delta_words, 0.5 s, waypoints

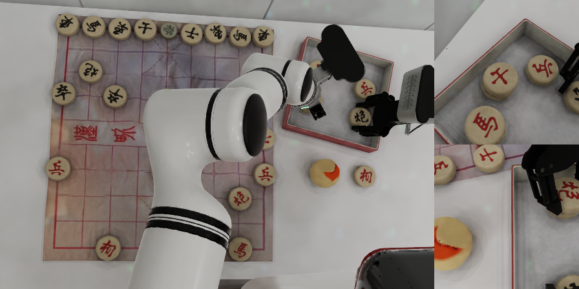R 406 849 213, -41 91 10, 24 0 97, 45. L 293 832 243, 39 91 18, 43 -1 -90, 45. Camera 870, 11 98 17, 99 -11 0

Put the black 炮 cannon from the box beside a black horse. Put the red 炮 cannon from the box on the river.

R right 1 up 22 near 1 tipright 1 close 8 L up 20 away 1 ccw 1 close 7
